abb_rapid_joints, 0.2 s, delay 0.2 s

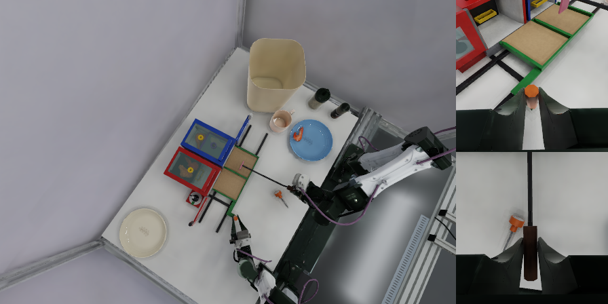R joints 70 80 50 -32 40 55, 184 -53 103, 73 11 -67, 11 -99 -5, 18. L joints -6 102 11 81 38 6, 319 172 63, 71 -68 -14, -69 -72 0, 16. Camera 405 95 986, 10 -15 -98, -84 -54 0
T_ROB_R: MoveAbsJ [70.0,79.8,49.5,-32.3,39.7,54.8], vmax, fine, tool0;
T_ROB_R: g_MoveTo 17.9;
T_ROB_L: MoveAbsJ [-5.9,101.9,10.8,80.8,37.8,6.0], vmax, fine, tool0;
T_ROB_L: g_MoveTo 16.2;

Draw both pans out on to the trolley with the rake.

T_ROB_R: MoveAbsJ [69.5,79.9,49.1,-34.2,41.3,54.4], vmax, fine, tool0;
T_ROB_R: g_MoveTo 0.0;
T_ROB_L: MoveAbsJ [-5.9,101.7,11.0,79.2,37.5,6.3], vmax, fine, tool0;
T_ROB_L: g_MoveTo 9.2;
